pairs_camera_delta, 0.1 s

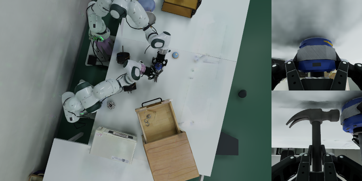R 195 -144 1459, 81 19 55, 19 -98 6, 21. L 212 -218 1544, -13 73 67, 98 19 -2, 72. Camera 1554, 0 -5 -100

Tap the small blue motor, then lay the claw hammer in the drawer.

R: position x=-15 y=+61 z=-4 rotation rx=+0.4 ry=+1.3 rz=+0.0 grip=-20 | L: position x=-4 y=+1 z=+1 rotation rx=+0.3 ry=-0.6 rz=+0.2 grip=-39
